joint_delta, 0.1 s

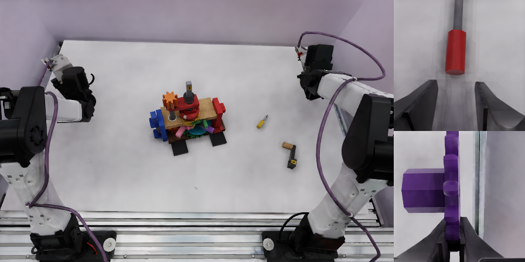R joints -6 116 80 -14 31 -28, 471 -452 85, 50 -56 -66, 0 -76 65, 7. L joints 4 124 62 38 -37 -15, 509 436 35, 69 65 -33, 69 -72 0, 29. Camera -2 3 704, 46 -3 -89, 0 -100 3

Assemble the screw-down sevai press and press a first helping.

R509435450509433579493 L498500499497500501499
